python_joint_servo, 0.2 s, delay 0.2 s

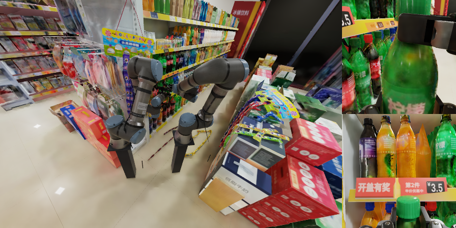R joints -81 -80 -139 -134 233 -176, 445 -151 866, 69 72 10, 72 -69 -1, 33. L joints -122 -124 -135 66 97 -2, 456 -148 773, 89 -40 -21, -41 -91 0, 62. Camera -576 3 1346, 75 -17 -63, -14 -99 9
right.servo_j([-1.412, -1.393, -2.423, -2.347, 4.064, -3.066])
right.gripper.move(0.033)
left.servo_j([-2.122, -2.164, -2.351, 1.158, 1.698, -0.030])
left.gripper.move(0.062)

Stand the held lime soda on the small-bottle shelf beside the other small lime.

right.servo_j([-1.411, -1.393, -2.420, -2.353, 4.065, -3.066])
right.gripper.move(0.000)
left.gripper.move(0.022)
